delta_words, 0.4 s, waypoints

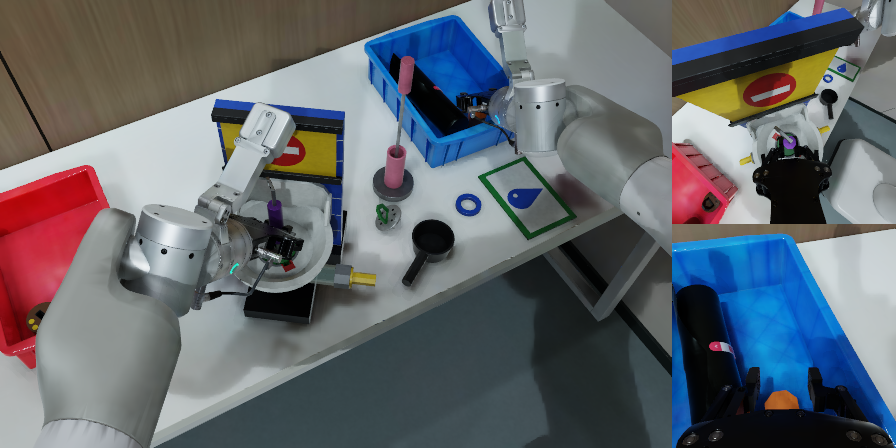R 230 773 770, -8 63 77, 99 -5 15, 39. L -68 679 454, 28 74 62, 92 -1 -40, 16. Camera 830, 0 83 56, 100 0 0

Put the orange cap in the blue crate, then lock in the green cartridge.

R open 1 L left 1 up 1 away 1 tipaway 1 cw 27 tipleft 1 close 16
